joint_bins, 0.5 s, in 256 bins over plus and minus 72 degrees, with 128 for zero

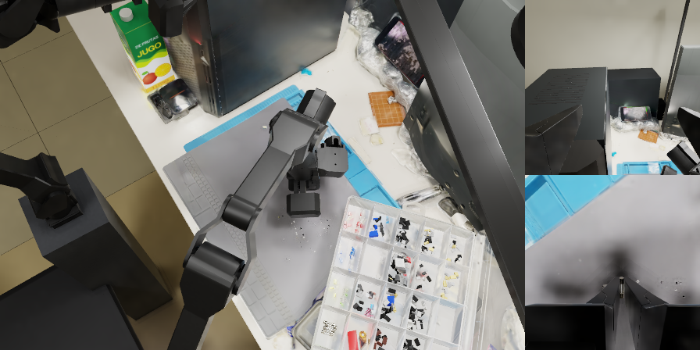R joints 32 142 123 -62 8 63, 451 23 17, 21 -3 -98, -52 -85 -8, 3. L joints -1 68 89 -33 -1 1, 359 226 455, 98 0 -19, -1 -100 -3, 86. Camera 160 -288 948, 21 36 -91, 86 -51 0

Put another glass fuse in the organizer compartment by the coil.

125 96 97 124 126 130 2 128 128 128 128 128 128 254
